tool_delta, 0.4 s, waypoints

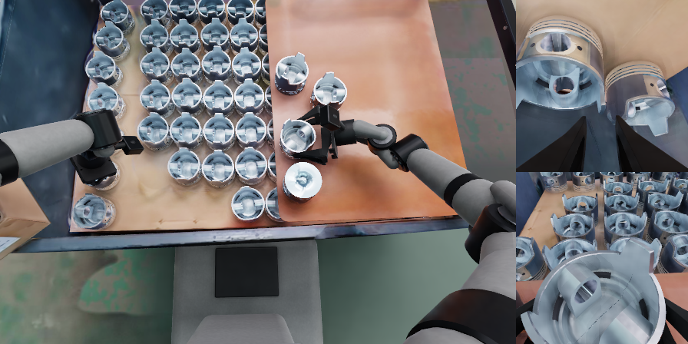R 106 685 244, -93 37 -1, 1 5 100, 80. L -380 705 151, -36 88 -31, 57 -5 -82, 24. Camera 810, 2 97 23, 100 -2 0

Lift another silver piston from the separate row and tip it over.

R500500500500500500510 L504497508505491505505
